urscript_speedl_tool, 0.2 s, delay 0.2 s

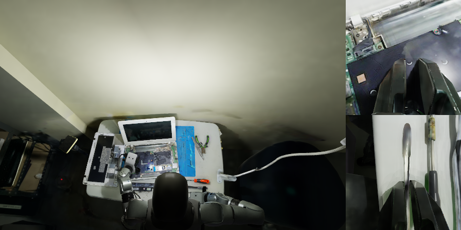R 98 1179 49, -59 80 6, 8 -2 100, 4. L -217 1164 265, 28 63 73, 93 0 -36, 12. Camera 1187, -1 91 42, 100 1 0

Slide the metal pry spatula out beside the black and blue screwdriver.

speedl(in_tool([0.004, 0.002, 0.000, -0.01, 0.04, 0.00]), a=5) # right
rq_move(255) # right
speedl(in_tool([0.002, -0.002, 0.002, 0.00, 0.00, 0.00]), a=5) # left
rq_move(219) # left
